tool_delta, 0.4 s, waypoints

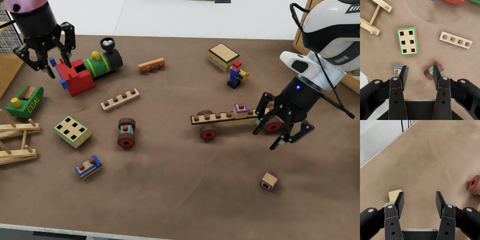R 188 582 386, -52 77 -38, -58 1 82, 53. L -311 452 517, 0 100 0, 67 1 74, 45. Camera 703, -3 79 61, 100 4 0

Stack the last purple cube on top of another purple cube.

R493445528516507481501 L500500500500500500499
